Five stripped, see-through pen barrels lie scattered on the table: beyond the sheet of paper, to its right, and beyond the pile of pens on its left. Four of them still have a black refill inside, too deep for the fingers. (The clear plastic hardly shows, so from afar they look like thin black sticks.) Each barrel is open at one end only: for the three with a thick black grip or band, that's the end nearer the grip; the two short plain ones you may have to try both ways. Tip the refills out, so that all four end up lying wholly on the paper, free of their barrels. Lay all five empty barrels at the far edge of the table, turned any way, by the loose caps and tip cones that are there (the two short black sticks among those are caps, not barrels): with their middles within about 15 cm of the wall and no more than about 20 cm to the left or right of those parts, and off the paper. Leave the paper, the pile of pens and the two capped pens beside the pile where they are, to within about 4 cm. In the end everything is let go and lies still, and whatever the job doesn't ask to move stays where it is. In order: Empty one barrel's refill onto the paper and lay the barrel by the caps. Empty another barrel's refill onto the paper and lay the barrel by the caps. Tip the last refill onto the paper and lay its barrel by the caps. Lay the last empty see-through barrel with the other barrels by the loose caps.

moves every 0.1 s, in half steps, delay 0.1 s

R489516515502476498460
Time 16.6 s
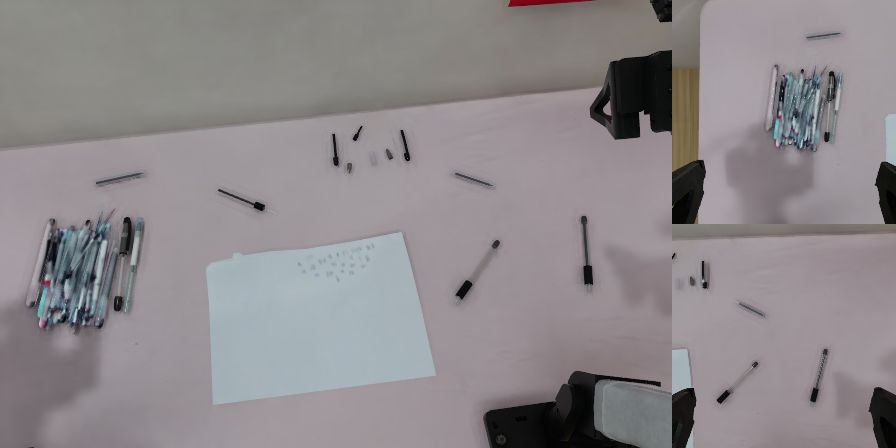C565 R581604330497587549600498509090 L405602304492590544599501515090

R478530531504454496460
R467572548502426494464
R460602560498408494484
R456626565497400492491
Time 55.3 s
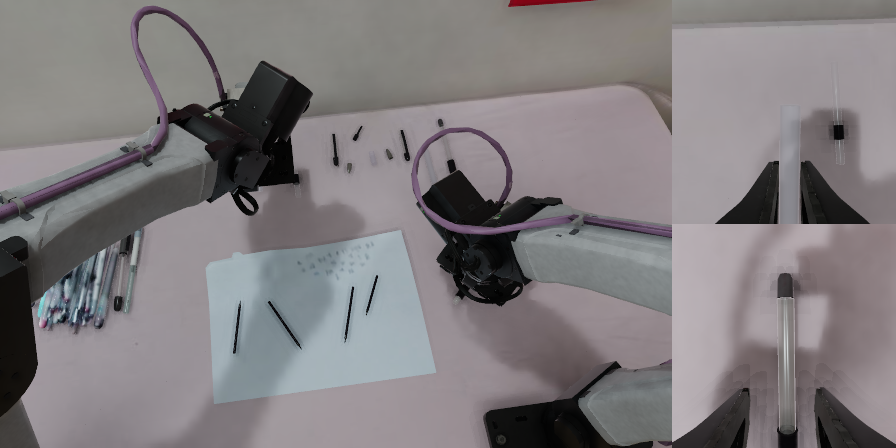C565 R559678313524593527577498436033 L477654352491588547599502515011

R510532471484502499467 L518604533462498496490
R505522482488502501487 L510596499474500498490
R505516488492502501490 L509582489482500499490
R504508494494502500490 L505564480486500499490
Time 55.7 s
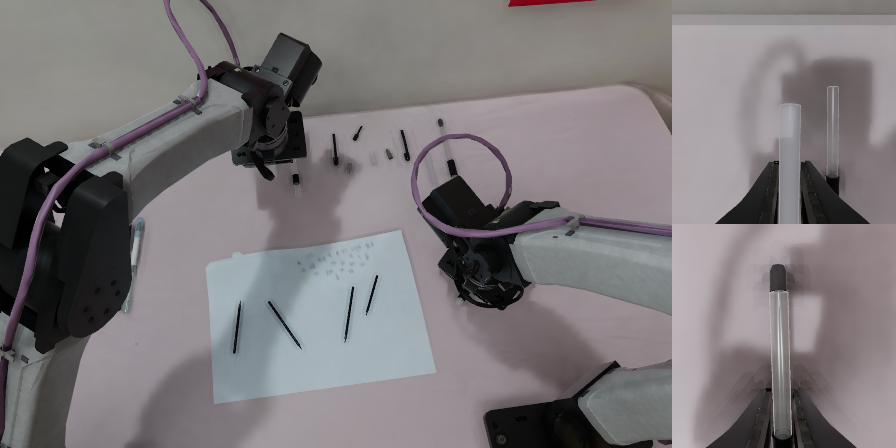C565 R559679312525593526577497436011 L479666359491593537599503516011

R504502498496502500490 L503554480488500497490
R502476498494496498490 L502556476486500499490
R502450498492490497490 L498562470484500501490
R493422544494462500490 L494564466482500503490
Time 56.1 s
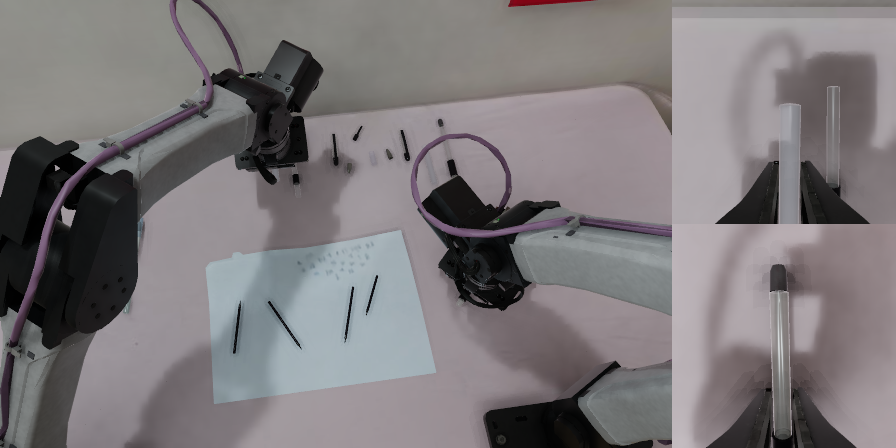C565 R560677311526594524578495438011 L480668360492592537599502516011

R484404591498436504490 L492566461480500503490
R485420635500418506490 L493564459480500503490
R486442653500406504490 L493564459478500503490
R488476658498402502490 L492556461480498503515
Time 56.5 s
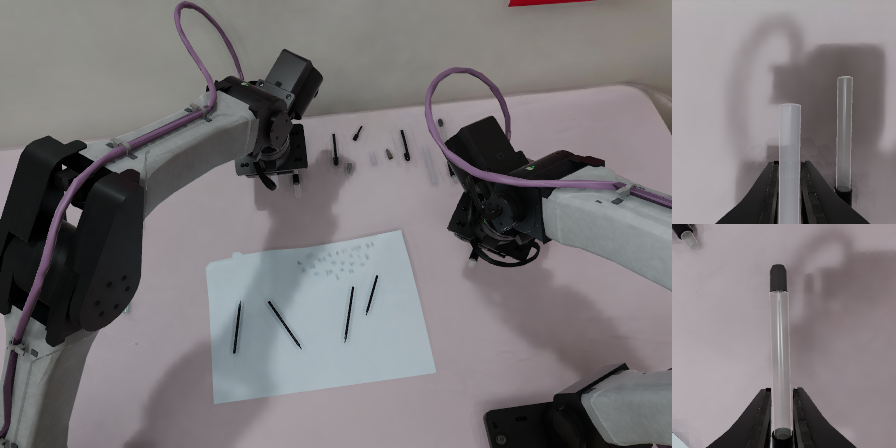C565 R560663329516593533592497462011 L479672358491593535599503515011

R486496661498402504490 L492550465482498503515
R485508663502414506490 L496504462486498501512
R485514665505424508490 L501464456490498501500
R487530645507448508490 L488422435492500499500
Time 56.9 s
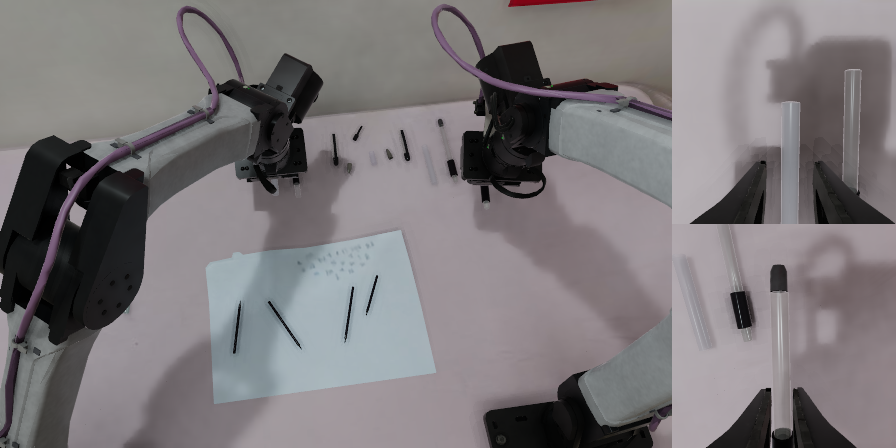C565 R561665353504594532600495500011 L478673357490594533599505516024

R490542626509466509490 L477378420496502500500
R491550582507482508490 L444364410500504498500
R491552554505492508490 L416376408502506498500
R492540532505496508490 L384410398498506502500
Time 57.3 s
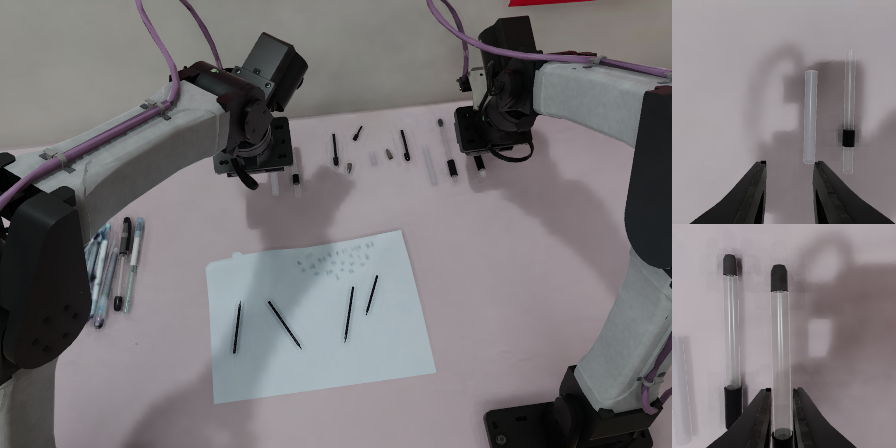C565 R561673365501594533599495513011 L472651348493592538599501515024

R492534524505498510490 L366434399494506504500
R495532514501500508490 L368444403492506503500
R498538502495500508490 L378446406492508501500
R498534498493500508515 L399454415492510499500
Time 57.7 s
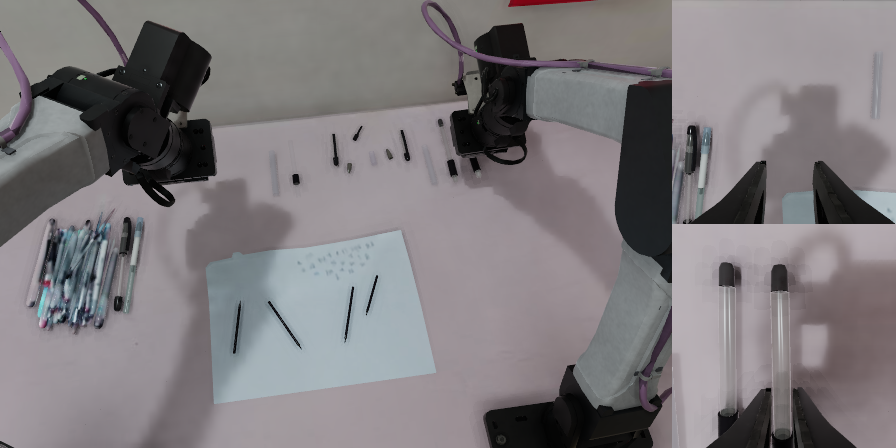C565 R560676367500594534599495513011 L449637336491591541599503517024

R498528496493500508515 L413466422490508499500
R501496488495500508513 L438484436490508499500
R501470478495500508500 L457496445488506497500
R507428458495500508500 L481510459486506497500
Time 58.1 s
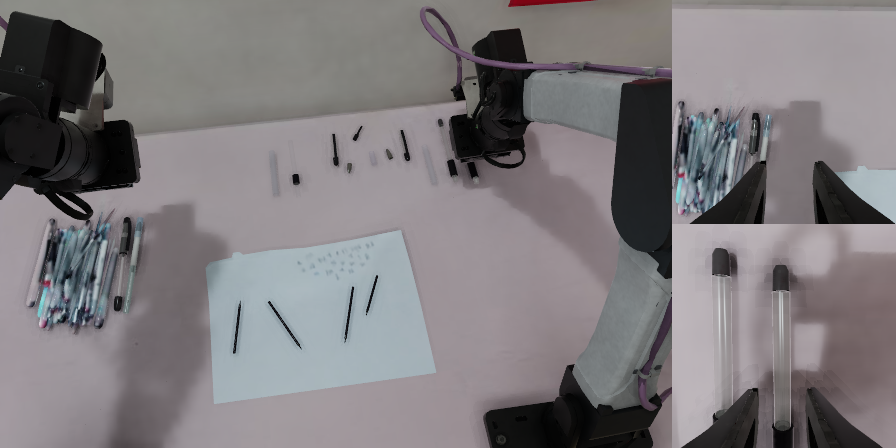C565 R561678364501595531599495513024 L435629329490589543598503517024

R509384446499500508500 L496516470488504495500
R522356441507500508500 L508520474488504495500
R532356436509500509500 L510520477488504495500
R541378428507502508500 L508518476490504495500
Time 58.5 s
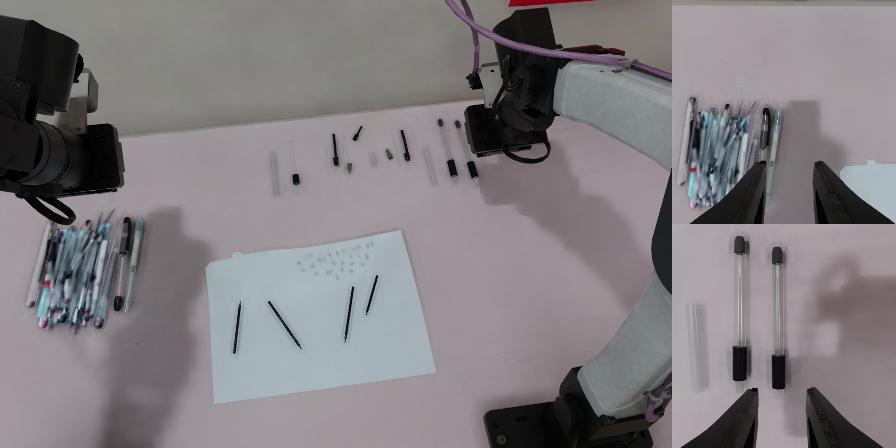C565 R564657357500593536599495513024 L434628328490590543599503517024

R541396428505502508500 L508518476490504495500
R534416436503500508500 L508518476490504495500
R527426448503500508500 L508516476490502495500
R520442465503500508500 L507516478490502495500
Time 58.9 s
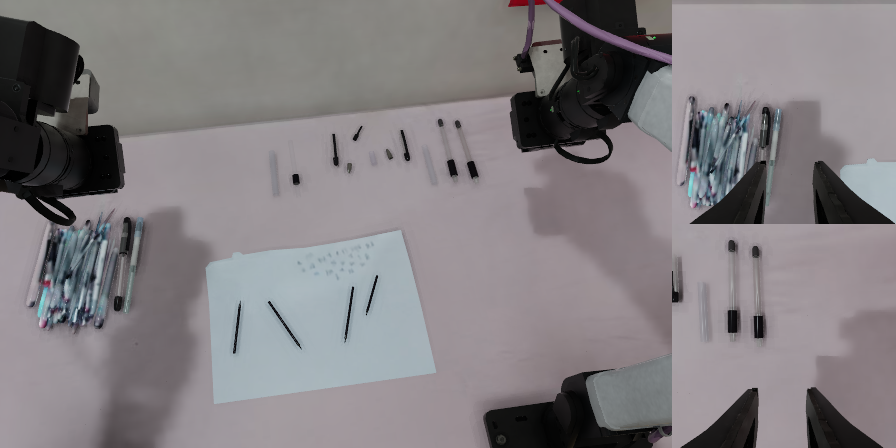C565 R571640348500591542599495511024 L434629328490590542599503516024

R513452481503500508500 L507516478490502495500
R506466496503498508500 L507516478490502495500
R500472506505498508500 L507516478490502495500
R495474512507498508500 L507516478490502495500
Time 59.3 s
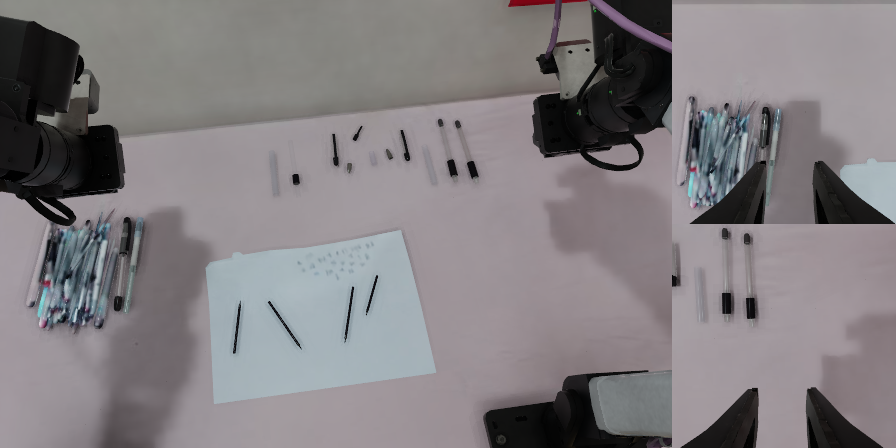C565 R573637344501592540599495510024 L434629328491590542599503516024

R493474514507498508500 L505514480492502497500
R493474514509498509500 L505510484494502498500
R493474516509500509500 L503504490
R493474516509500509500 L502500496
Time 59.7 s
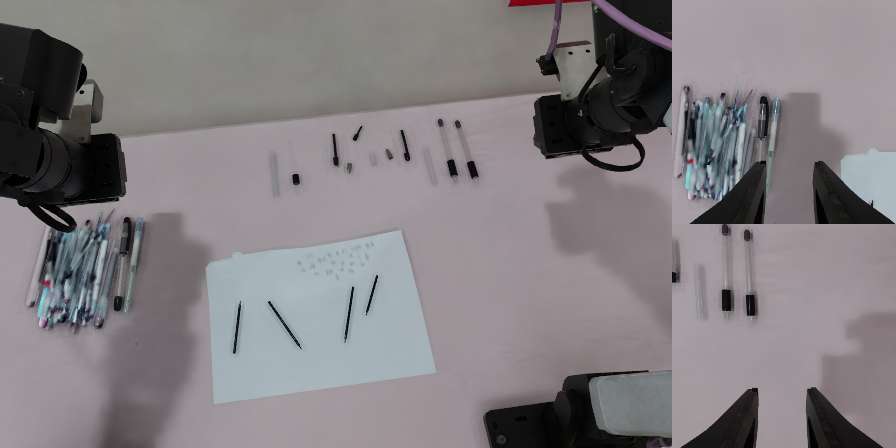C565 R573637343501592540599495511024 L434631326492592539599502515024

R493474516509500509500 L502500496
R493474516509500509500
R493474516509500509500
R493474516509500509500
R495476514507500508500
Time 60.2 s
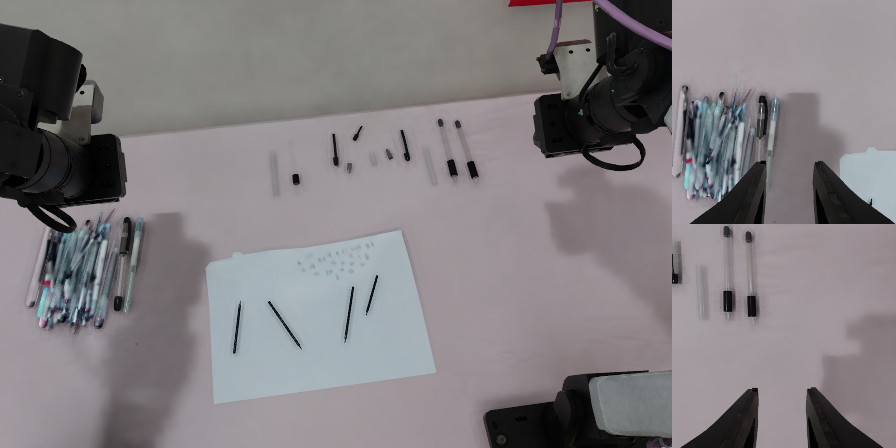C565 R573636344499591541599496511024 L434631325492592539599502515024

R497484510506500506500
R500494506
hold
hold
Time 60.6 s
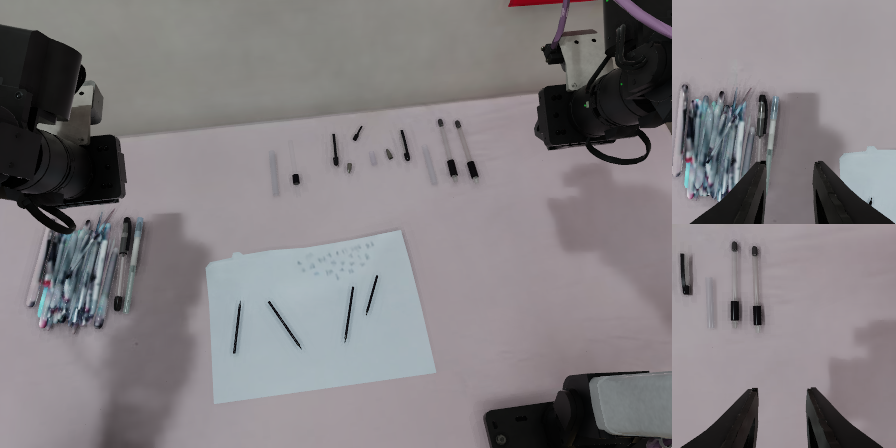C565 R573634345497590543599498511024 L434631325492592539599502515024

hold
hold
hold
hold
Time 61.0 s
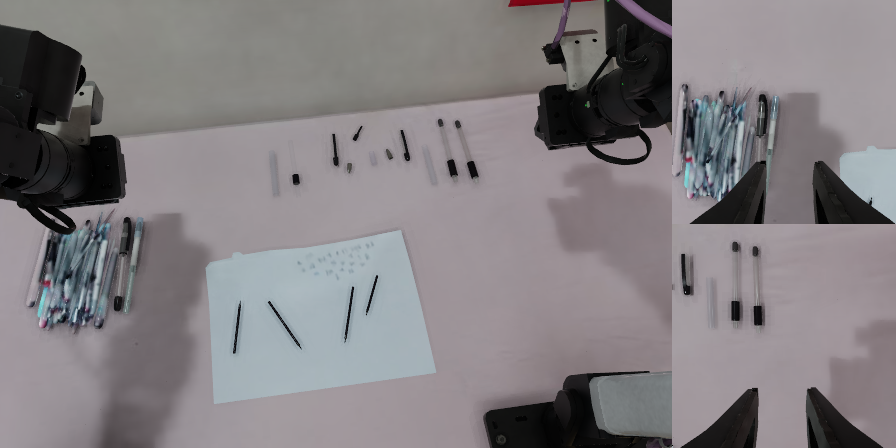C565 R573634345497590543599498511024 L434631325492592539599502515024

hold
hold
hold
hold
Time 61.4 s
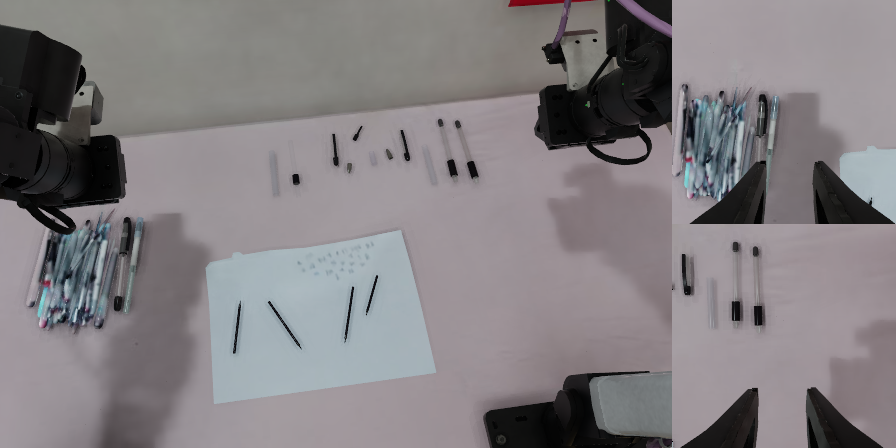C565 R573634345497590543599499511024 L434631325492592539599502515024

hold
hold
hold
hold
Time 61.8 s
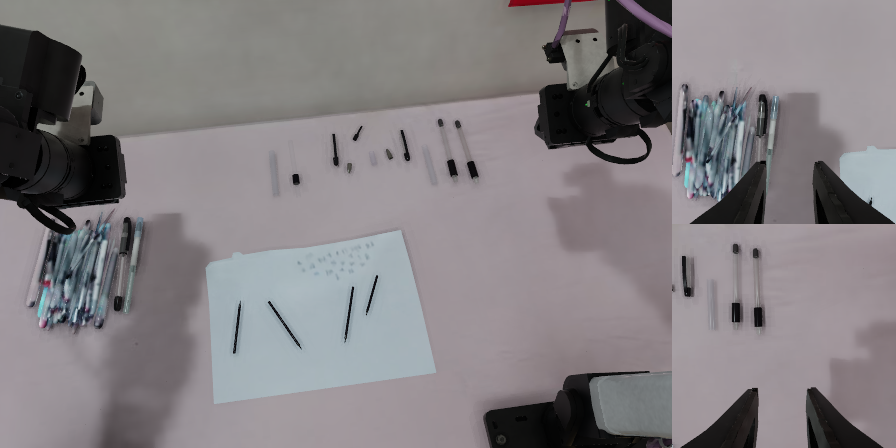C565 R573634345497590543599499511024 L434631325492592539599502515024

done
